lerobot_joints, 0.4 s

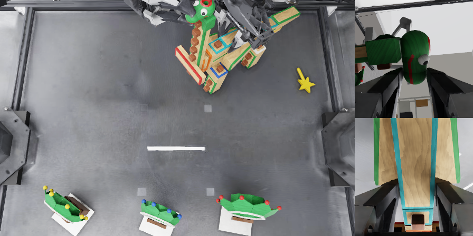R joints -43 11 9 20 67 95, 229 -118 141, -20 27 -94, -81 -58 0, 31. L joints 42 16 2 -95 79 24, 167 -22 341, -58 -81 2, -6 7 100, 24. Camera -156 -1 806, 29 0 -96, 0 -100 0
{"right_j1.pos": -42.6, "right_j2.pos": 10.7, "right_j3.pos": 9.1, "right_j4.pos": 19.5, "right_j5.pos": 66.9, "right_j6.pos": 95.0, "right_grip.pos": 55, "left_j1.pos": 42.4, "left_j2.pos": 15.7, "left_j3.pos": 2.4, "left_j4.pos": -95.0, "left_j5.pos": 78.8, "left_j6.pos": 24.2, "left_grip.pos": 42}

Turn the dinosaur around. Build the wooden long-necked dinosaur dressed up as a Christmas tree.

{"right_j1.pos": -42.6, "right_j2.pos": 10.7, "right_j3.pos": 9.1, "right_j4.pos": 19.5, "right_j5.pos": 66.9, "right_j6.pos": 95.0, "right_grip.pos": 0, "left_j1.pos": 43.4, "left_j2.pos": 6.9, "left_j3.pos": 19.9, "left_j4.pos": -97.8, "left_j5.pos": 80.7, "left_j6.pos": 31.8, "left_grip.pos": 0}
